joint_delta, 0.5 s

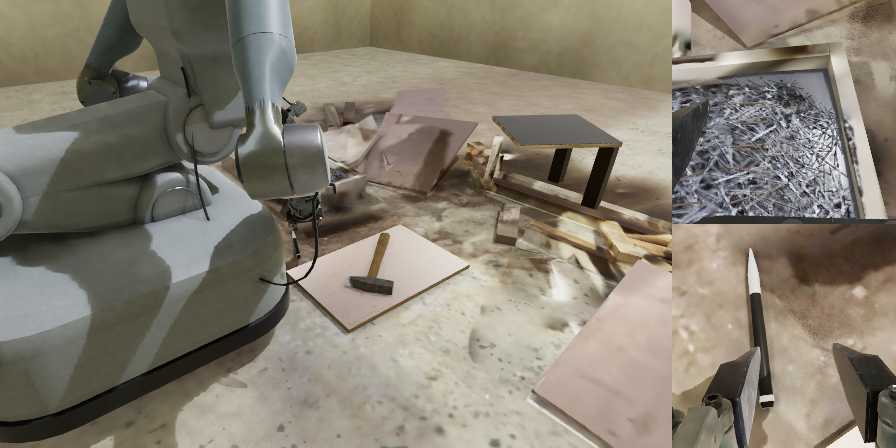R joints -83 52 -15 104 1 -23 -8, 195 -24 83, 33 52 -79, 86 -51 3, 41. L joints 92 -70 -26 -115 -17 29 -5, 415 226 226, 79 -9 -61, -14 -99 -3, 101. Camera -360 -881 685, 53 69 -50, 79 -61 0

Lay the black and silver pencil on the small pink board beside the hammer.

R525520476485485487478501
